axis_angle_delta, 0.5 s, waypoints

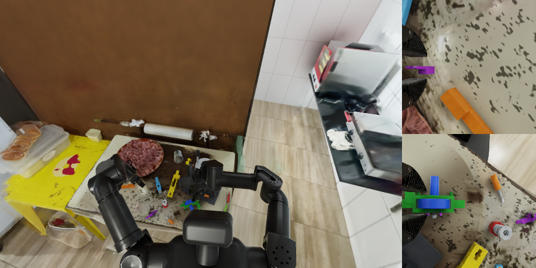R 383 76 109, -13 26 -96, 90 43 -1, 30. L 493 429 41, 20 -16 -97, 62 78 0, 31. Camera -121 26 1207, 68 1 -73, 4 -100 2

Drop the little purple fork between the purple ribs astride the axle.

right position: 0.0 0.0 0.0; rotation: 0.32 -0.94 -0.14 0.1; gripper: 3.1
left position: 0.1 0.0 -0.2; gripper: 0.0
